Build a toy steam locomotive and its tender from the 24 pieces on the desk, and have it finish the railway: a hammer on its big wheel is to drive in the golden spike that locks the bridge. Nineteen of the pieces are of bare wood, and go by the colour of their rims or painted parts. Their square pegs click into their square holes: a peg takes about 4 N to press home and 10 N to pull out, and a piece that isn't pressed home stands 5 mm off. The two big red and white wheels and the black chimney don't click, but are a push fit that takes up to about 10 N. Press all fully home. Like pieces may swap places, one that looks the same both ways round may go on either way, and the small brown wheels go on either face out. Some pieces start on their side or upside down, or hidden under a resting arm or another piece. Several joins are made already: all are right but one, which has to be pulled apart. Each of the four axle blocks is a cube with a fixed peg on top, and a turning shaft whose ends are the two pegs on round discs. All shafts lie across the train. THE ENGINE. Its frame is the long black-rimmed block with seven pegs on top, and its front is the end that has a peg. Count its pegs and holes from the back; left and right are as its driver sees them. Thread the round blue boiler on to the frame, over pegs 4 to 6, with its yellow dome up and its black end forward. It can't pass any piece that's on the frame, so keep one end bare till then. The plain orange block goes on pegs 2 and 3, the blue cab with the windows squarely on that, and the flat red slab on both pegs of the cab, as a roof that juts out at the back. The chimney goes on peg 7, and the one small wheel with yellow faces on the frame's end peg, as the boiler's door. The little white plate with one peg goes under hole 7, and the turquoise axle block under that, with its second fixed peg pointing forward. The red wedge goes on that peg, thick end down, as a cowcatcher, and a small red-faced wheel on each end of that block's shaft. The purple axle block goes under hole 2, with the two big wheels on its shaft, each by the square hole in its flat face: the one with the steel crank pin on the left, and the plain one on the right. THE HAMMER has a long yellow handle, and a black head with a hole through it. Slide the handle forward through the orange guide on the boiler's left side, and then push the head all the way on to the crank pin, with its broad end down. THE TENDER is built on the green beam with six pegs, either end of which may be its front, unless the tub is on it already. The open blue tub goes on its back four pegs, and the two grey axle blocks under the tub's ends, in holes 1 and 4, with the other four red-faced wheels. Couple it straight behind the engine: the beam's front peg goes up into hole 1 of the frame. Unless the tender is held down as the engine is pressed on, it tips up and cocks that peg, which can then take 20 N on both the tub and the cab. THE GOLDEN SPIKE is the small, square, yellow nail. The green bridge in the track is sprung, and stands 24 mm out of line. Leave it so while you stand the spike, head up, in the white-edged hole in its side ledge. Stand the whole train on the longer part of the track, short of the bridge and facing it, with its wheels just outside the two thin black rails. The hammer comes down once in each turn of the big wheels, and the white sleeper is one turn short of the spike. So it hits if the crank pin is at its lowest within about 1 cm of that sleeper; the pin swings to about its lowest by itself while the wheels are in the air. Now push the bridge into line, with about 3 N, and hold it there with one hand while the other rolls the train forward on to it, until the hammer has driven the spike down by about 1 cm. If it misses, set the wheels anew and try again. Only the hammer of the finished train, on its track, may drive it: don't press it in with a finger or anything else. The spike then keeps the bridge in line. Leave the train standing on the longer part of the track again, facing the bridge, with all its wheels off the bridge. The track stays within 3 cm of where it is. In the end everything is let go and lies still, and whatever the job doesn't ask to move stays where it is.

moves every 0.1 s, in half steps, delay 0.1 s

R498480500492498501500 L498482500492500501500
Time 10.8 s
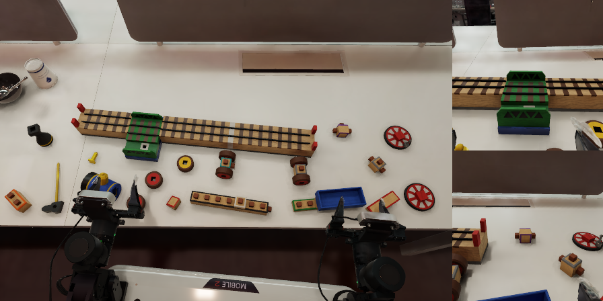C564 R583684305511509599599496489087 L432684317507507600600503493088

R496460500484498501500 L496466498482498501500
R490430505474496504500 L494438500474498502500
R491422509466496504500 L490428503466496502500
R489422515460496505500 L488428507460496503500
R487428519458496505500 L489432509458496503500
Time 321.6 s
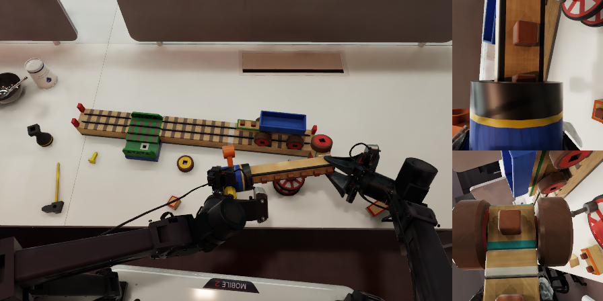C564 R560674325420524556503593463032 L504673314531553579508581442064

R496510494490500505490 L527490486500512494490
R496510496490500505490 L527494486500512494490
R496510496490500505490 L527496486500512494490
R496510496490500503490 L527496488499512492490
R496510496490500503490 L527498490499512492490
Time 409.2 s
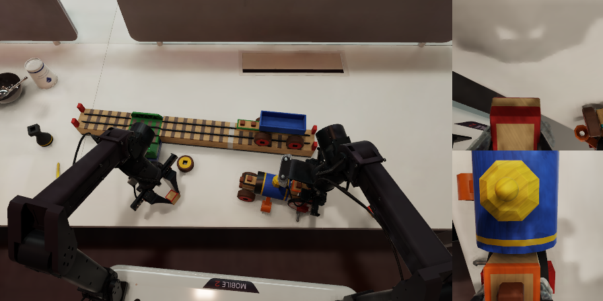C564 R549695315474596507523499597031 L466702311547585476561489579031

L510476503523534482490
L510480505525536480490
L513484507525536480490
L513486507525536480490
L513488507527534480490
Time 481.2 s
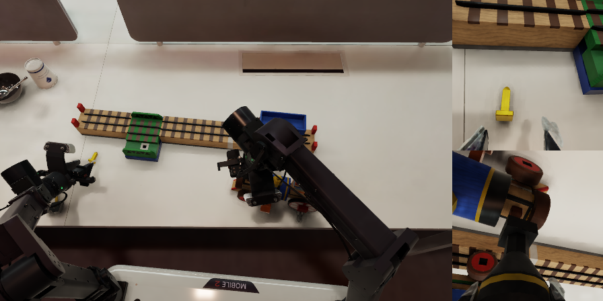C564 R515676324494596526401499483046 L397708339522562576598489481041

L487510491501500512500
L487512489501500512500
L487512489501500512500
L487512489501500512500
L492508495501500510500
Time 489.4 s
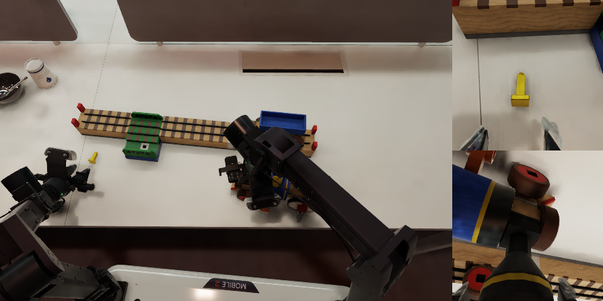C564 R516684324495597525402499482059 L394713337516563576598499480041

L500510528
L500508526
L502510524
L501506516
L499502516
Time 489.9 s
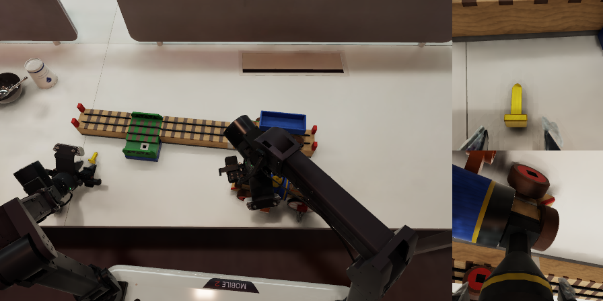C564 R516684324495597525402499482059 L395717342516563576598499480041

L499504516
L501506516
L501506516
L499504518
L499502514
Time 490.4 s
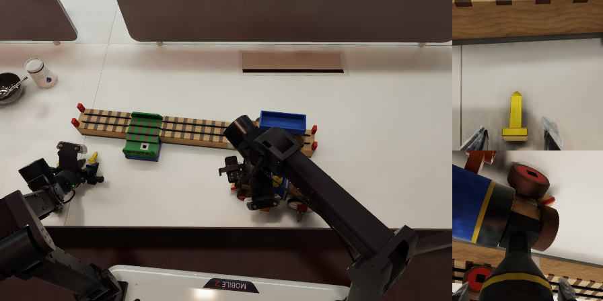C564 R516684324495597525402499482059 L396719345516563576598499480041

L499498508
L498496504
L498496504
L498496504
L498496504
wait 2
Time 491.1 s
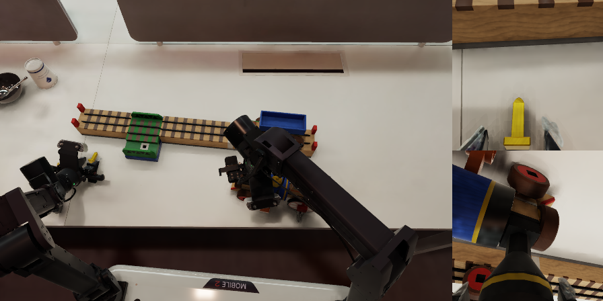C564 R516684324495597525402499482059 L395720346515563576598500481041

L500498502502500502460
L500500500502500502460
L500500500500500500472
L502502498500500500483
L502502498500500500483
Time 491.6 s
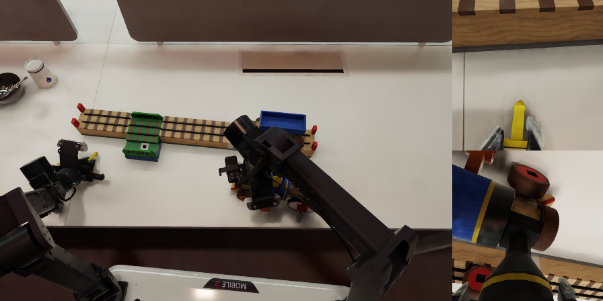C564 R516684324495597525402499482059 L395719347515562577598501481018

L502502498500500500483
hold
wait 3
R502480496 L500480498
R501458490 L502456498
R501446488 L502436506498502502490
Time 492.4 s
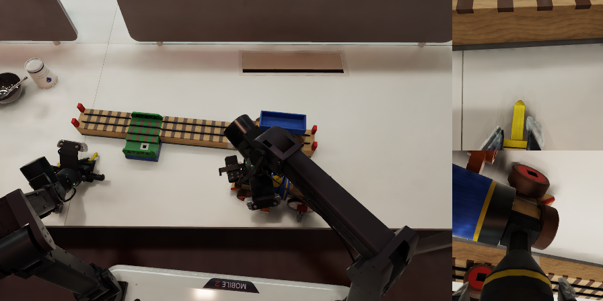C564 R516681323494597525402499482059 L396718346515563576598500481018

R501448488 L501426514496504504490
R489468509502498496500 L511440519487510511490
R476484530502498494500 L522454524479514518490
R470506550498502498500 L530472524476518522490
R472520560494506502500 L530480520474520524490
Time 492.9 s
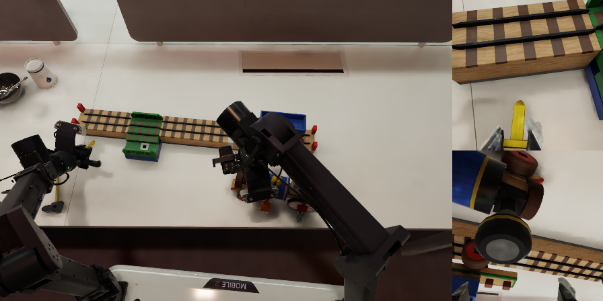C564 R511673327494596527402499481059 L400703351515572568596506473018

R483520543494506502500 L517490513479514518490
R499518536491512509500 L521492509479516518490
R507512536487518517500 L527490512478518522490
R508510531482524525500 L535488513476524526490
R518510527480528526500 L535488510476526528490
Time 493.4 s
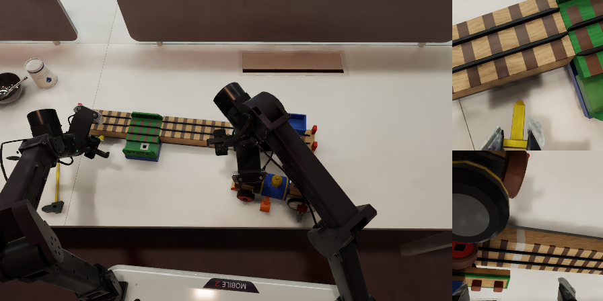C564 R509676337488597521401490490059 L406701354512584553590514459018

R521500518478528528500 L530492504474526528490
R521494515480526528500 L530492502474528528490
R523490508480526530500 L530492498476528528490
R521486507480526530500 L530490496476528528490
R521476507480528532500 L530490496478528526490
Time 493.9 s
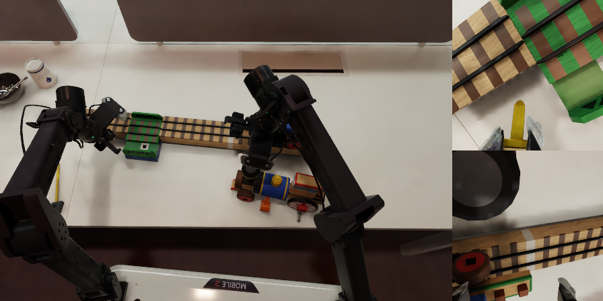C564 R515677342472596510405471515059 L414699356503594534575521437018

R522468504482528531500 L528490496478530526490
R524466500480526532500 L526490494478530528490
R522464498480526532500 L525488492478530528490
R522466496478526532500 L525488492480530528490
R524464494478526532500 L525488490480532528490
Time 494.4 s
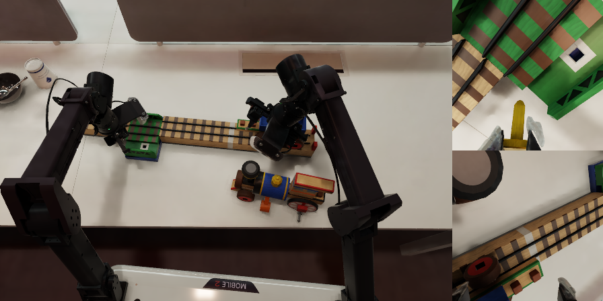C564 R520672344453588505420455539059 L422697355490598519553522418018

R524462492478524532500 L524490492480532528490
R524460492478524530500 L524490492480532528490
R523460490476524532500 L522490492480532528490
R523462488476524532500 L521488490480532528490
R523462488476524532500 L522490492482532529490
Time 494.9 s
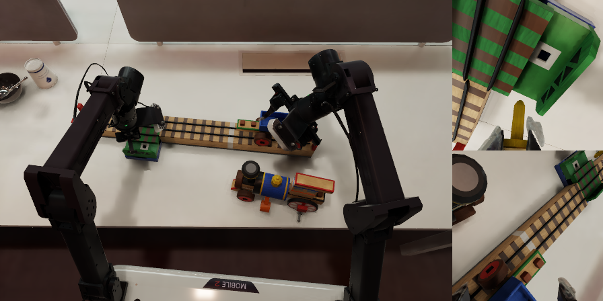C564 R528664343434575502443448564059 L429695354473596509524516404018

R524462492476524532500 L522492492482532529490
R524464492474522532500 L522496496482532529490
R524466492474522532500 L520500497482532529490
R524470492472522532500 L516508499486530525490
R524470496474522534500 L514516501488526523490
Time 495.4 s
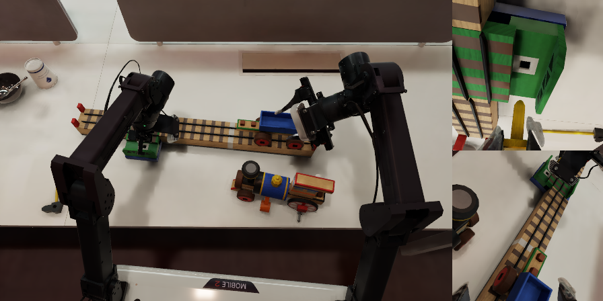C564 R535658342420560503468453582059 L436696354457590507497506400018

R526478504474522534500 L506530504491516517490
R527482508474522532500 L500546502495508510490
R527496516472520530500 L494530502498504506490
R528508520472518530500 L494508504
R524532528472516528500 L494496502
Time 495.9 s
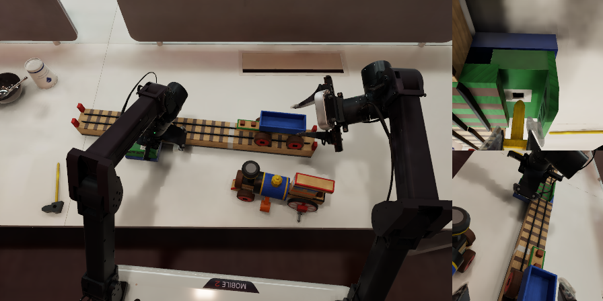C564 R541657345411545507489465593059 L438703354452587506489501401018

R523552534472514522500 L494496500
R514540529479508518500 L494494500
R512542525483506513500 L496494500
R512548525485506513500 L496496500
R512554529485506511500
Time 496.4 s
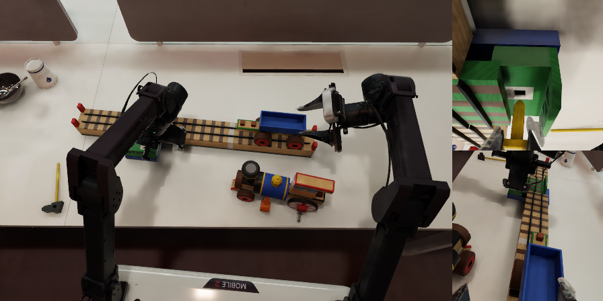C564 R546669351407536507500481598059 L437703354451587507489501401018

R508540524489504509500
R507528520491504509500
R509520517493506511500
R511522517491506511500
R511520515491506511500
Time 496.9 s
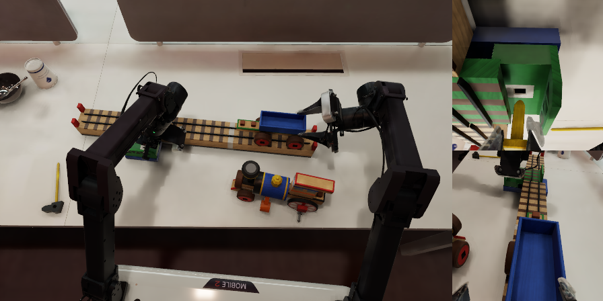C564 R549681356406533507504490599059 L437702354450587507489501401018

R507514514493504509500
R505506510495504508500
R507502508495504508500
R511504509493506509500
R515506509493508509500
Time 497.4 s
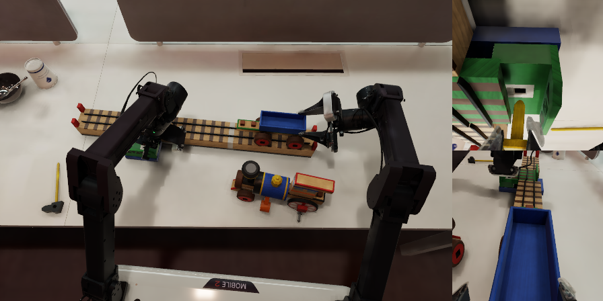C564 R550683358405529508507494600059 L437702354450587507489501401018

R517508509492508507500
R515510507492506505500
R508506503494502502500
hold
hold
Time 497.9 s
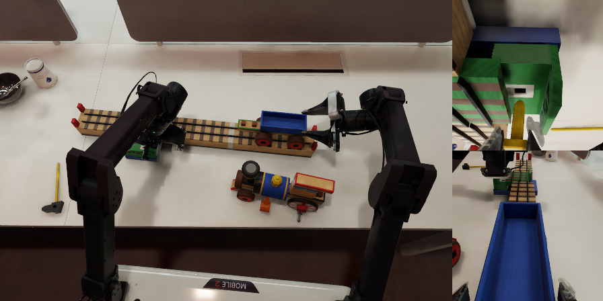C564 R552684360404527511510498599059 L437702354450587507489501401018

hold
hold
hold
L500502500502500498490
L500504500506502496490
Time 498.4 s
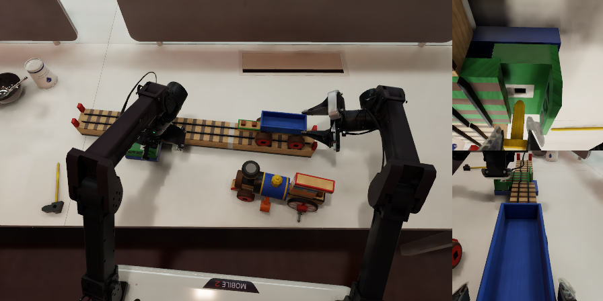C564 R552684360404527510510499599059 L437702354450587507489501401018

L500508500508502495490
L502508502508502495490
L504506502
L504502502
hold
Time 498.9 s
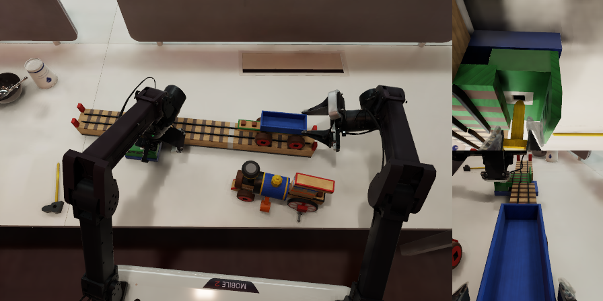C564 R552684360404526510510499599059 L436704354452587510487505401018

hold
hold
hold
hold
hold
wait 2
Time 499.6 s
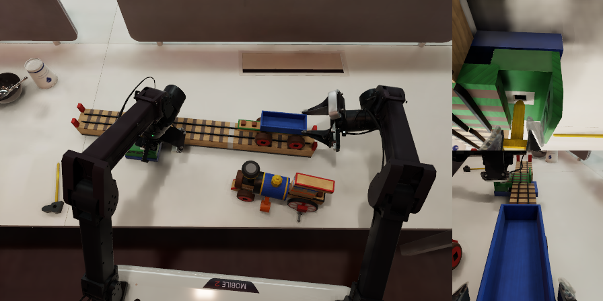C564 R552684360404526511511499599059 L437704354452587511488505401017

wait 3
L500504500
L500506500
L500508500
L500508500
L500512500
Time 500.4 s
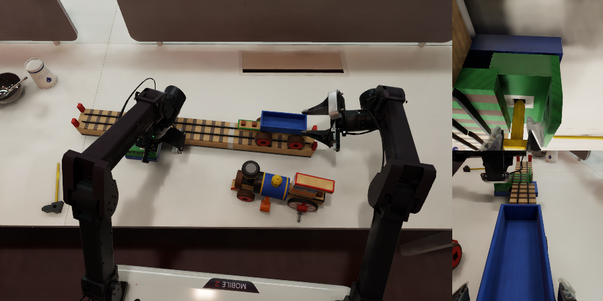C564 R552684360404526511511499599059 L437705354452587511487505401017

L500514502
L500512502
L500510502
L500508500
L500506500
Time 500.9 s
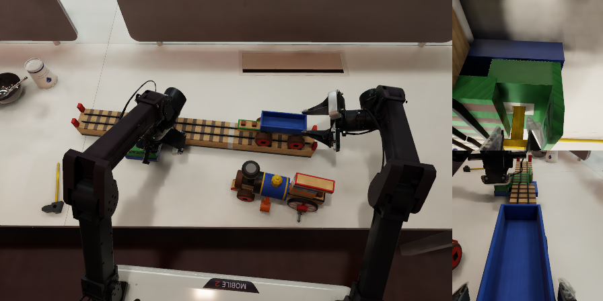C564 R552684360404526511511499599059 L437706354452587511487506401017

L500506500
L500506500
L500506500
L500504500
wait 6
L500504500
L502506500498496498490
L502506500
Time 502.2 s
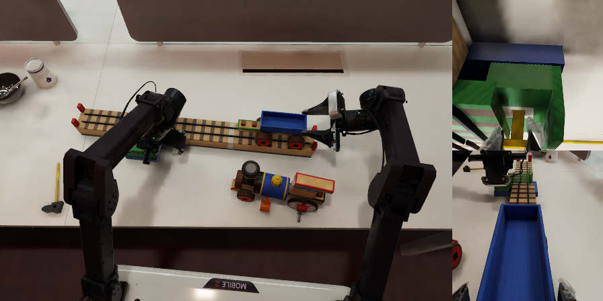C564 R552684360404526511511499599059 L437708354453587510488505401017

L504504498
hold
hold
L502496500
L500492500502500500490
L500494500
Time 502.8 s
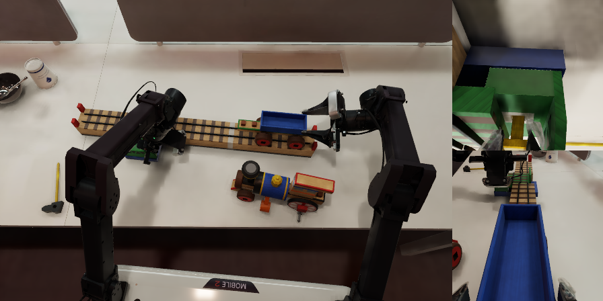C564 R552684360404526511511499599059 L437708354453588509488504401017

L500496500
L500494500
L500494500
L500494500
L500494500
L500494500
L500496500
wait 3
L500500500500500500514
L500500500500500500507
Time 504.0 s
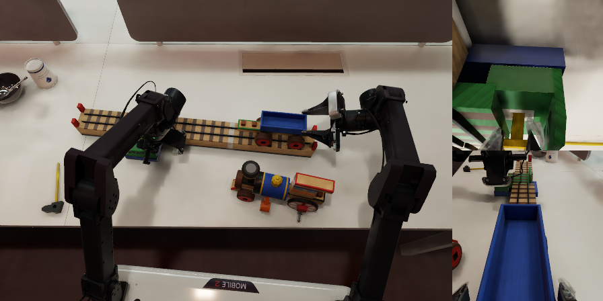C564 R552684360404526511511499599059 L437708354453588510488505401018

L500500500500500500505
hold
hold
hold
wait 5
R504500502498500500513 L504478500500500500540
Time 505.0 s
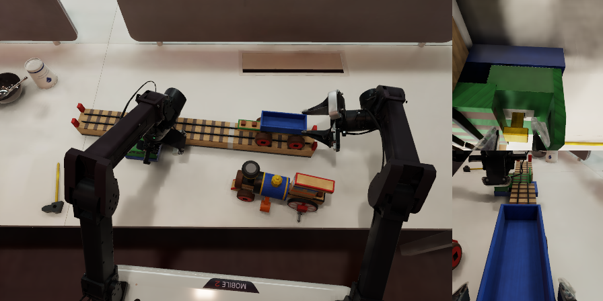C564 R552684360404526511511499599059 L437708354453588510488505401024

R506502502498502500513 L510458497500500500540
R506502500498502500508 L513442491498500500540
L515440483494500502526
R500496500 L520436501504496500514
R500496500 L521434517512492499505
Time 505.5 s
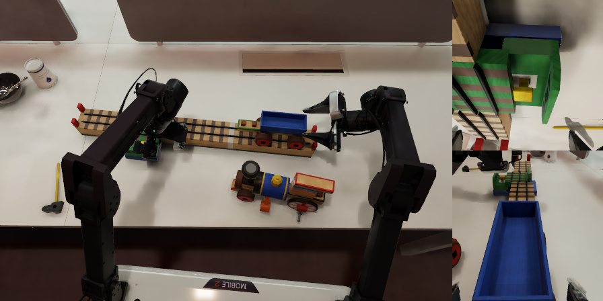C564 R553685360404526511511499599072 L439696355453588512488507401080

R500496500 L518442523512492501500
L520446527518490503500
L524444528524490502500
L524452528526490502500
L530452526528492500500
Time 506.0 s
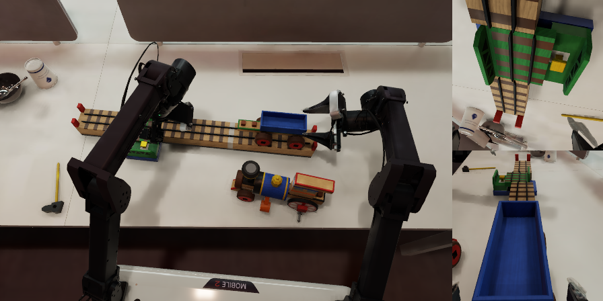C564 R553685360404526511511500599072 L445681361453585523494523403083

L534448526532492500500
L530460520526494498500
L533460514528494498500
L541456511530494498500
L541458511528496496500
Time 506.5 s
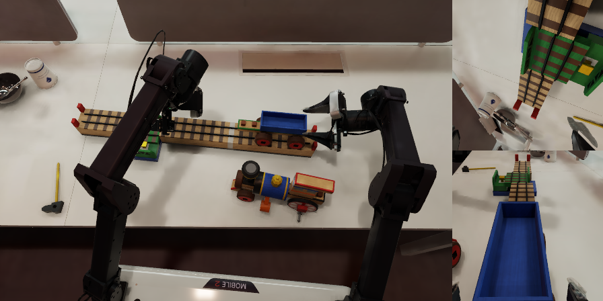C564 R553684360404526511511499599072 L453671365454580539499543410083

L544456505530498494500
L548456501532500494500
L550450498532500494500
L554448492531502492500
L553452486531502490500
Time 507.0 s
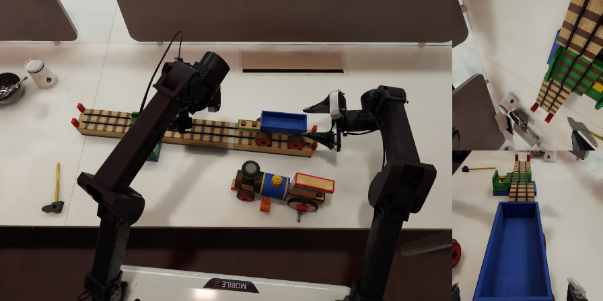C564 R553684360404526511511499599072 L465661365458572555500561421083

L555452486531504490500
L559454480531504488500
L558460474531506486500
L560462470529506486500
L560464464531508482500
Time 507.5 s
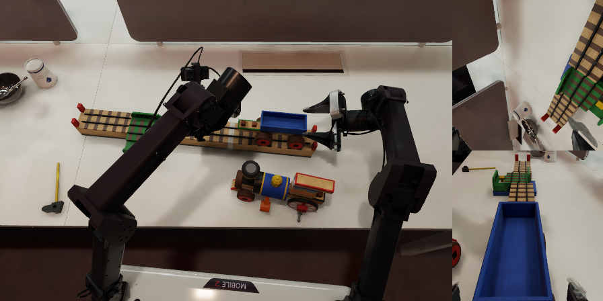C564 R553684360404526511511499599072 L478653358467563571500575434083

L555472458529508482500
L555476456529508482500
L555482452527508480500
L550492448524508478500
L550496446524510476500
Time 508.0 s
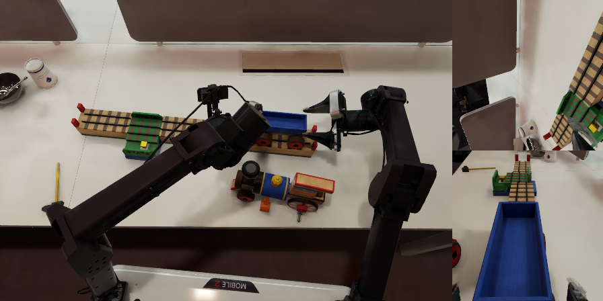C564 R553684360404526511511499599072 L492650345483551584504586449083

L544504445524508474500
L542512445522508474500
L538516443522508474500
L528504466517504479500
L524508466514504477500
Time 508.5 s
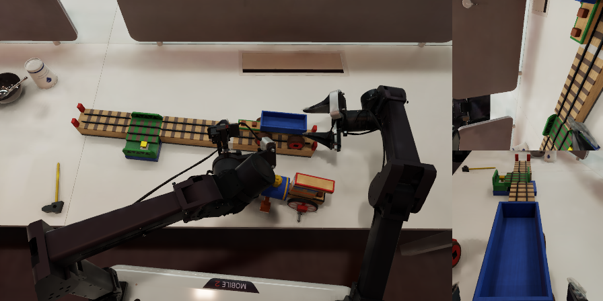C564 R553684360404526511511499599072 L500655332497542591511590458083

L523520458514504473500
L532532446514508471500
L536532447515506465500
L535532451515504461500
L529522462511502465500
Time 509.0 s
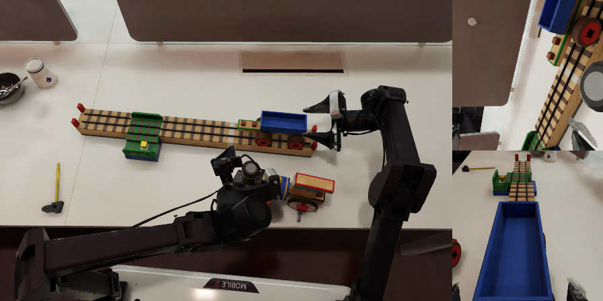C564 R553684360404526511511499599072 L506664320510534594524591465083

L532522466509502459500
L537526463511500453500
L550528464508500449500
L554524472506498447500
L557516484504496446500
